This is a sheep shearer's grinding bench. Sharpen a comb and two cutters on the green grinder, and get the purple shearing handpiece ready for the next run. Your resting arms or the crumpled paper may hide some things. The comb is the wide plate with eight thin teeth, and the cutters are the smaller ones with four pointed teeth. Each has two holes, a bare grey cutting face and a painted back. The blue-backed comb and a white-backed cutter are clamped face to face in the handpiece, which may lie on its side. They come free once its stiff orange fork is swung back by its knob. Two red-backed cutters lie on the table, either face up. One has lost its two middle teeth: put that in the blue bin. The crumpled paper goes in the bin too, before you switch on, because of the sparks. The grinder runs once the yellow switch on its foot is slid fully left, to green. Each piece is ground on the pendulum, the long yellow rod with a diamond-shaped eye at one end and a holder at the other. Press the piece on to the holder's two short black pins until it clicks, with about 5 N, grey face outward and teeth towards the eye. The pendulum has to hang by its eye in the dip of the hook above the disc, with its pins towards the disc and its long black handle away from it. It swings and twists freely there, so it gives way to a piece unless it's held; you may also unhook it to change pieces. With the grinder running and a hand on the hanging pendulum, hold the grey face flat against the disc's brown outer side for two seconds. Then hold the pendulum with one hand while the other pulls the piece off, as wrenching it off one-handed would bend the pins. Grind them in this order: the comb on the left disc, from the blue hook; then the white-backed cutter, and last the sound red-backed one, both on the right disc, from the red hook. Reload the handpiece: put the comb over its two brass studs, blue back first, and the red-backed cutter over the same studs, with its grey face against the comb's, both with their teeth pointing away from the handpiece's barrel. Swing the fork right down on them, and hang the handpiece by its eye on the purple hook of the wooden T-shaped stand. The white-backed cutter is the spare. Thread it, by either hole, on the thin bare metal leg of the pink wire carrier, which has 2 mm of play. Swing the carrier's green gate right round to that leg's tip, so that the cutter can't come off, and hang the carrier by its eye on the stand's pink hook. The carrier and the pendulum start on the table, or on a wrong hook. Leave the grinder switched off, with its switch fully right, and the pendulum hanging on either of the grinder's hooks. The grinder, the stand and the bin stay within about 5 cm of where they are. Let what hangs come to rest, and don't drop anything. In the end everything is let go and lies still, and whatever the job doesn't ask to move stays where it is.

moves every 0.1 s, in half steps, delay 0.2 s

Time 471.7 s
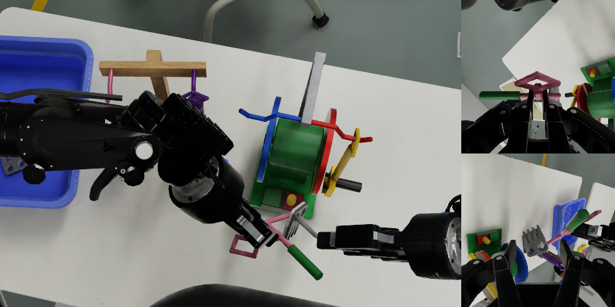C569 R533681288430570515430429502060e617612235 L512678288551583478553449432014e420612299

hold
hold
R498494509500504502460 L499508496494494499490
R495490513499508504460 L501516494487488498490
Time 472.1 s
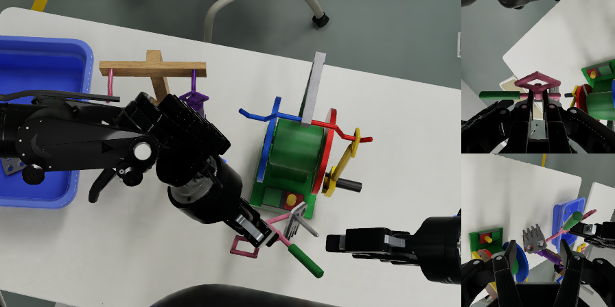C569 R535680287430570516430429503060e617611233 L512678289552582478553448433014e420612298

R478498533495512507460 L500526488481482498490
R461508549494514509471 L502530487479480498490
R457512549493512507483 L499530486479482498490
R456520546493512507500 L500528488481482498490
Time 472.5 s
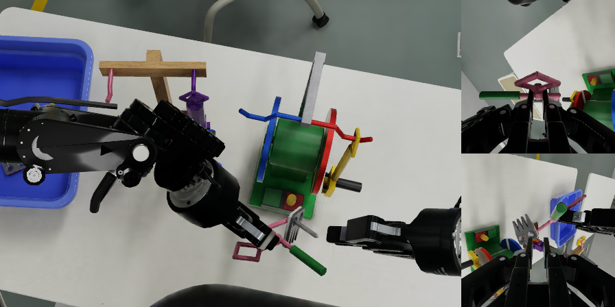C569 R532679292428567519433426509010e616612235 L512682288556579476558442443014e418614298

R455526548495514507500 L498528488479482498490
R454530546493514507500 L498528488479482498490
R465540538493510506500 L500530492479478498490
R475552529495508505500 L500530492477476498490
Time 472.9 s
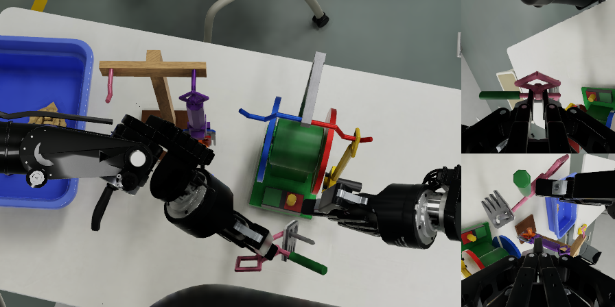C569 R524682303427564525439423519000e612617245 L512687285560575473563434460014e417619298

R491548514496504503500 L502530489475474497490
R502540502 L502530491473472497490
R504520499 L502530491471470498490
R502510498 L504530491473470495490
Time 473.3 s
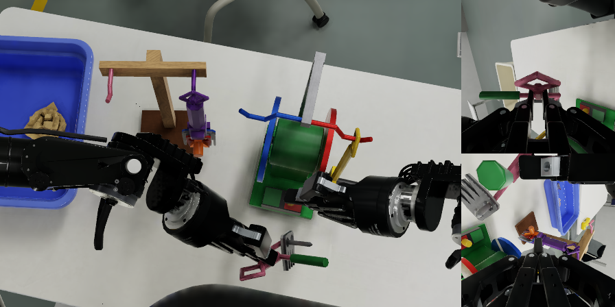C569 R520691308426562527442422524000e608623251 L513693284567569472567428482014e415625296

L504532489473470495490
L504532489471470498490
L506532491471470498490
L506530491473470495490
